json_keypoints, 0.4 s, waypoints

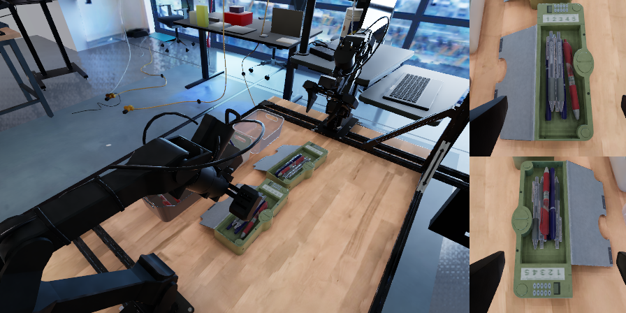R 3 -251 188, 8 61 -79, 99 -13 0, 79. L 3 212 188, 0 -61 -79, -100 0 0, 79. Camera -258 517 629, 49 -59 -64, -77 -63 0
{"right": {"points": [-6.7, -324.5, 282.1, -46.2, -244.5, 187.8, 51.9, -257.3, 187.7]}, "left": {"points": [2.6, 285.5, 283.2, -47.0, 211.9, 188.3, 52.3, 212.1, 188.3]}}

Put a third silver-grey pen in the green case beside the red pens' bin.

{"done": true}
